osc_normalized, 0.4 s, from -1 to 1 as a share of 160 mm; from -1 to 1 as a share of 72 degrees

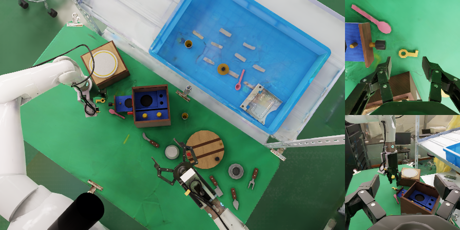R 371 -66 377, 21 97 -11, 98 -22 -1, 93. L 383 313 55, 1 -5 -100, -68 73 -4, 56. Camera 329 -141 1539, 13 10 -99, 60 -80 0

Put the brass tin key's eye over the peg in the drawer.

[0.000, 0.000, 0.000, 0.000, 0.000, 0.000, -1.00, -0.006, 0.011, -0.010, 0.029, 0.003, -0.047, -0.21]
